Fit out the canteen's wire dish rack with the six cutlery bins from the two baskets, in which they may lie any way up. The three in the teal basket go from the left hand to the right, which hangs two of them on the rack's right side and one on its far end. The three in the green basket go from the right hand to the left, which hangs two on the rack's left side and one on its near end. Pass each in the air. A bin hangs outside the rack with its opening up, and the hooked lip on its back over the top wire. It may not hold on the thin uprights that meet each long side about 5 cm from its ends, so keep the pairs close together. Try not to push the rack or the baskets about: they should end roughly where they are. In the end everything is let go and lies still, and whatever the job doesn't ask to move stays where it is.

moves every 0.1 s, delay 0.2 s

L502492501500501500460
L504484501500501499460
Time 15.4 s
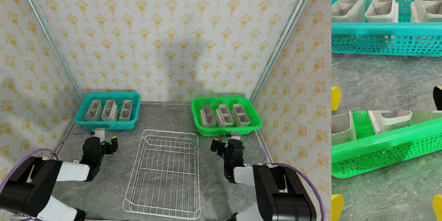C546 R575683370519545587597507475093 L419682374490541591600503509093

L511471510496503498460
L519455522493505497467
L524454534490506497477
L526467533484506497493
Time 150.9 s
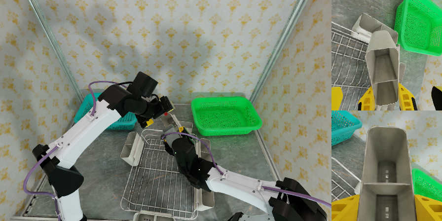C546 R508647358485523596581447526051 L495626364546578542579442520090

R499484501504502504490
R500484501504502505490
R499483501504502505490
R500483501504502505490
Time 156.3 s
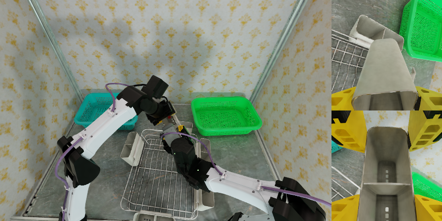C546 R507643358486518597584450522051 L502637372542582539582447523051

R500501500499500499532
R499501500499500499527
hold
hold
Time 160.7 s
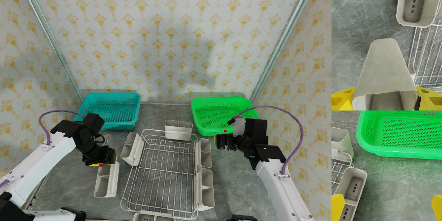C546 R567650355494568573599498510092 L438662329521598503598479498051

R506500509 L506512497495503498490
R505500509499500500500 L505511496495503499490
R506499509 L505510495495502499490
R506498509499500500500 L505510495495502499490
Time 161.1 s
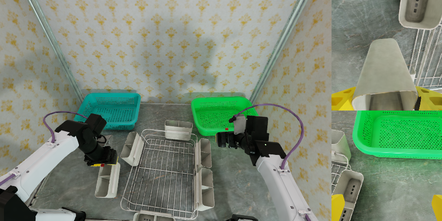C546 R568650357495569572600498509092 L438665330521598500598479498051

R504499506 L505507494496502499490
R502501504 L505505494497502498490
R501502502 L505503493497502498490
R501502501 L504503493497502498490
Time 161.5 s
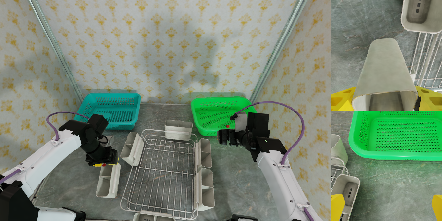C546 R570649359496569572600499507092 L438667331520598499598480499051

R501502501 L504502493497502498490
R500502501 L504502493497502498490
R500502502 L504502494498502498490
L504501495498502499490
L503501496
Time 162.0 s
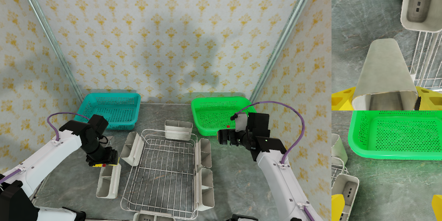C546 R570649359496570571600499508092 L439668330521598498598479499051

L501500497
L500500498
hold
hold
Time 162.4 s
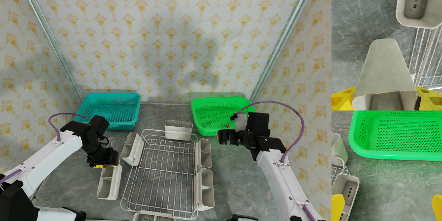C546 R570650359495570571600499509092 L440668330521598497598478498051

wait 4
L510498509499501500490
L521496520498502500490
L520495520
L521493518502502499490
L520493510503503499490
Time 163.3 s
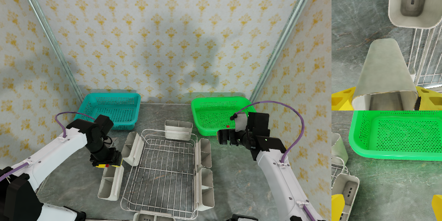C546 R570650359495570571600499509092 L443669331520598492598480494051

L521495510502503499490
L519498510501502500490
L513502511499500500490
L510505511498500501490
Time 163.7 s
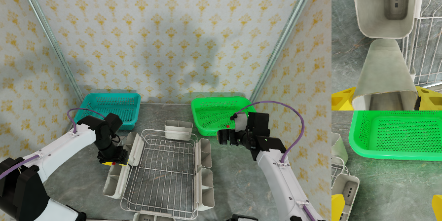C546 R570650359495570571600499509092 L449670332519598489597480487051

L507507511498499501490
L507507510498499501490
L506503509
L506502510500499500490
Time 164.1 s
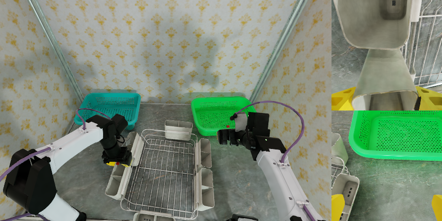C546 R570650359495570571600499509092 L451673332516597483597482486051

L506501511500499500490
L506502511
L506503510500499501490
L506504510500499501490
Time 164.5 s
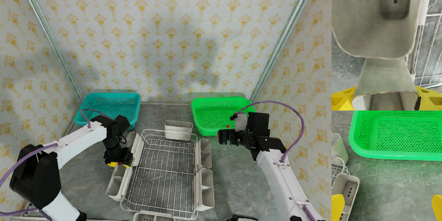C546 R570650359495570571600499509092 L451676332514597479598482486051

L505503510
L504502510
L504501510
L504501510
